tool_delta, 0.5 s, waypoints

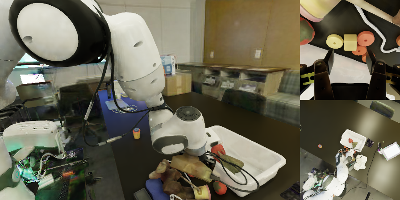R 182 492 520, 23 91 34, -83 1 55, 56. Camera 557, -2 31 95, 100 6 0

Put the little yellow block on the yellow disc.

R497500537499500500499
